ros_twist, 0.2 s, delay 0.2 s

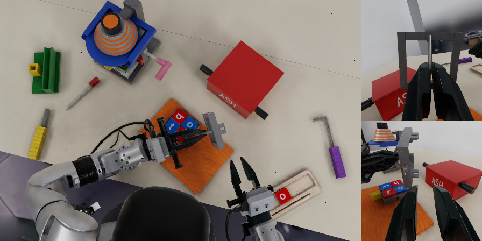R 206 -126 118, 85 52 0, 52 -85 1, 18. L 249 -37 131, 43 -87 25, -83 -49 -27, 4. Camera 85 -28 911, 23 5 -97, 21 -98 0

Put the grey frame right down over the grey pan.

right_twist: {linear: {x: 0.000, y: 0.000, z: 0.000}, angular: {x: 0.00, y: 0.00, z: 0.00}}
right_gripper: {position: 0.018}
left_twist: {linear: {x: 0.015, y: 0.023, z: -0.007}, angular: {x: 0.70, y: 0.10, z: -0.28}}
left_gripper: {position: 0.000}
